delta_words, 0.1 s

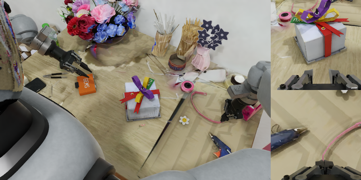R 374 809 423, -16 99 -3, -19 0 98, 1. L -203 684 589, 76 62 -20, -28 4 -96, 28. Camera 848, 0 81 59, 100 0 0

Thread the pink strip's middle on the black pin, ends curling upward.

R right 2 up 1 near 2 ccw 2 tipright 2 close 1 L left 12 down 8 away 1 tipnear 1 ccw 2 tipright 1 close 1
